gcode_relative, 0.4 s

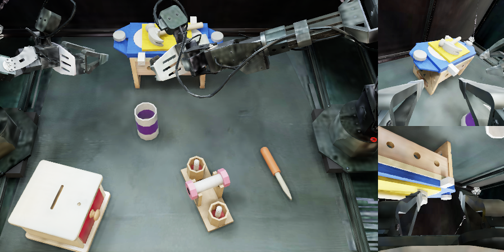R 138 29 188, 60 51 -61, -63 78 2, 54. L 156 192 187, 58 -73 -36, -65 -68 32, 54. Camera -500 -11 857, 55 -3 -84, -2 -100 2

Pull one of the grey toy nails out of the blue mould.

T1 G91 G1 X35.5 Y-45.7 Z7.0 A0.7 B-2.1 C-7.4 S54.4
T2 G91 G1 X33.4 Y-13.0 Z4.6 A5.9 B-2.9 C4.4 S54.4
